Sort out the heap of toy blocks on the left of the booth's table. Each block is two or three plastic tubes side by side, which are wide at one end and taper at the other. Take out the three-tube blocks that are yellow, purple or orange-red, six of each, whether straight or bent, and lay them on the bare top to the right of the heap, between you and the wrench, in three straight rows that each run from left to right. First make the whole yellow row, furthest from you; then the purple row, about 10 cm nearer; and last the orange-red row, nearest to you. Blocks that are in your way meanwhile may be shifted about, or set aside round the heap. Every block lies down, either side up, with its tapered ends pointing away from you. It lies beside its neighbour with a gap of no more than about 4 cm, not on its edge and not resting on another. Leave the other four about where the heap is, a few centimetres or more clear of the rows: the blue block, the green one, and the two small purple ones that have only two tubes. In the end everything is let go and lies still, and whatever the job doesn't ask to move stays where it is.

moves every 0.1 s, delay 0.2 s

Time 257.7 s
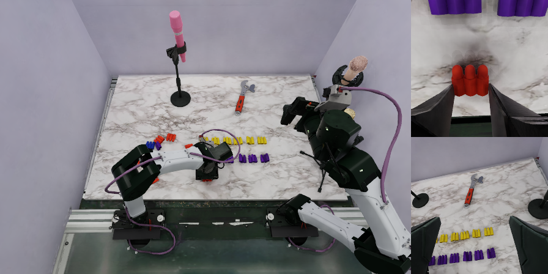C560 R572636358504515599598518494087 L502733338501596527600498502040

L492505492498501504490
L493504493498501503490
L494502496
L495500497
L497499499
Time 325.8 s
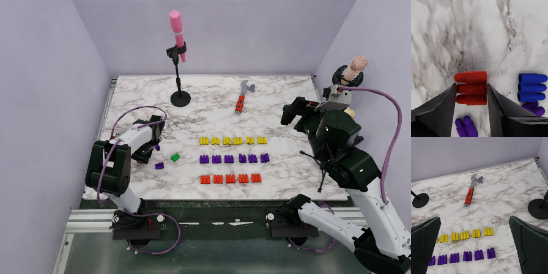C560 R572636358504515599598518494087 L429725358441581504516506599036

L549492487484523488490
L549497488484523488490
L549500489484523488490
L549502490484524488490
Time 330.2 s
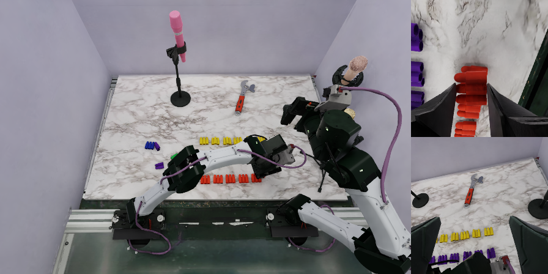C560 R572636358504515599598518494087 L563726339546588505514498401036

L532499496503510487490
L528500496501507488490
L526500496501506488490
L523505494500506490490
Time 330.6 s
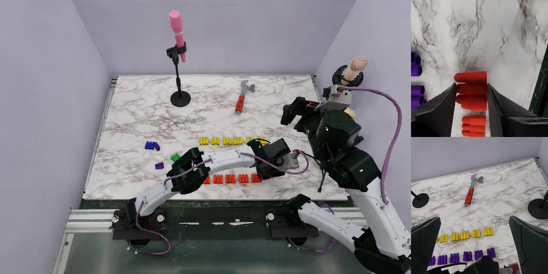C560 R572636358504515599598518494087 L567728339550586505507502400036

L520509493499506492490
L519508493499505492490
L518508492499505492490
L518508492499505492490
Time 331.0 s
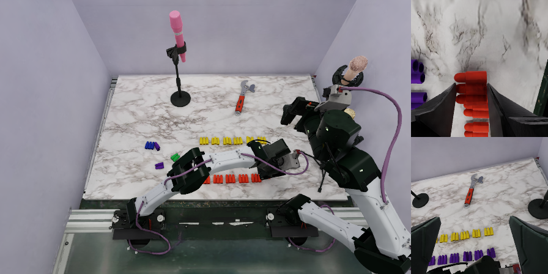C560 R572636358504515599598518494087 L568730340552585506507503400036

L518506492499505492490
L519505492499505492490
L518504492499505492490
L517503492498505493490
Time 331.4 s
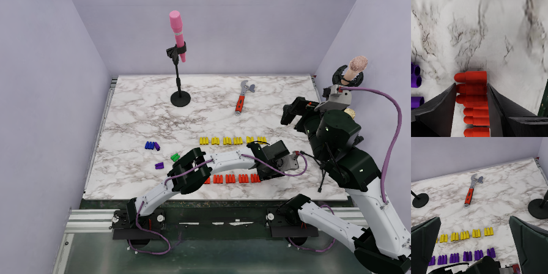C560 R572636358504515599598518494087 L568732340552585506507503400036

L517502492498505493490
L517501492498505493490
L517499492499505493490
L518499492499505492490
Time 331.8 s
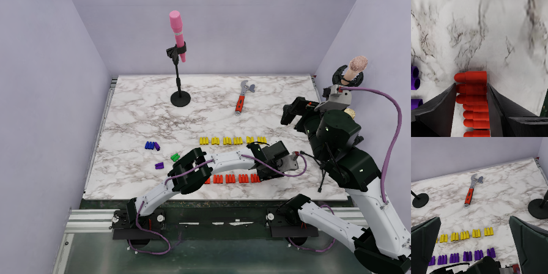C560 R572636358504515599598518494087 L568733340552585506507503400036

L516499493499505493490
L513499494499504494490
L508499497500502496490
L503499500
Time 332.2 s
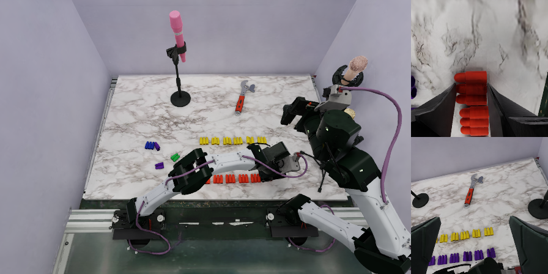C560 R572636358504515599598518494087 L572733338556583503503501400036

hold
hold
L498499501
L498499501
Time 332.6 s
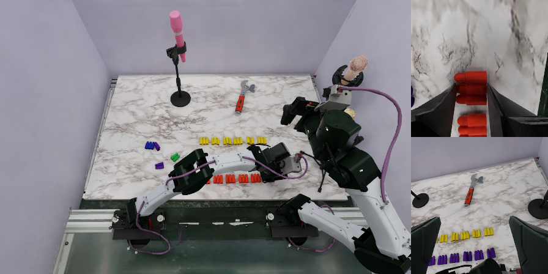C560 R572636358504515599598518494087 L573733338558581502502501400036

L497499501
L498499501
L498499501
L498499500
L498499501
L498499501
L498499501
L498499501
L498499500
L498499501
L498499500
L498499500500500501517
L498499500499500501517
L498499500499500501515
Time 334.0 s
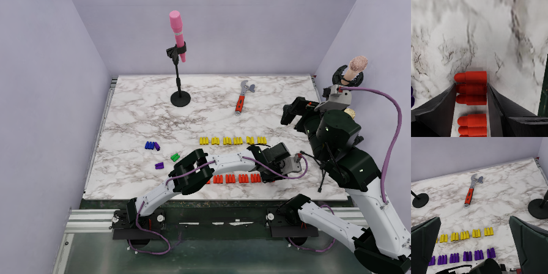C560 R572636358504515599598518494087 L573733338558581502502501400037

L502497500
L506487502
L509479502
L505465503
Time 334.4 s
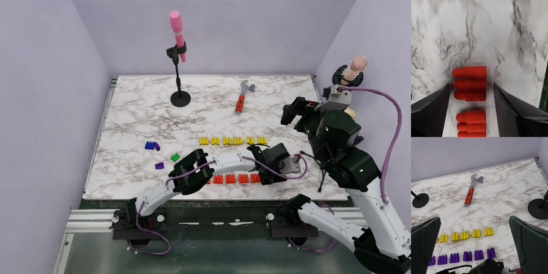C560 R572636358504515599598518494087 L571734337555583502502501400051

L501456503500499497500
L482462502499496500500
L469463501499494501500
L461459502499492499500
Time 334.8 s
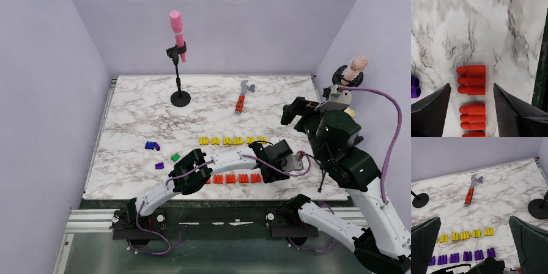C560 R572636358504515599598518494087 L571729337554584502502500400051

L469462505500492498500
L469469509500490497500
L467478509499489499500
L457486507498488501500
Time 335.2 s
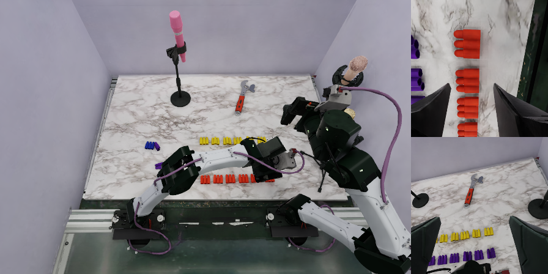C560 R572636358504515599598518494087 L560719337553585504508500400051

L472484508499490499500
L472480508500490497500
L471479508500489497500
L461482506499488499500
